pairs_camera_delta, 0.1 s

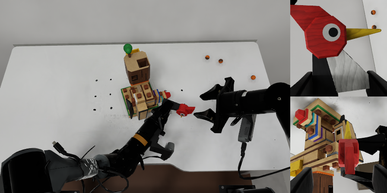R 165 29 636, -60 12 79, -38 83 -42, 56. L 72 40 694, 60 -67 43, -7 50 87, 51. Camera 850, -1 -44 -90

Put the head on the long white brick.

R: position x=-6 y=+4 z=+6 rotation rx=-2.0 ry=-0.3 rz=+0.6 grip=-1 | L: position x=+9 y=-2 z=-2 rotation rx=+0.3 ry=+1.7 rz=-0.4 grip=-41
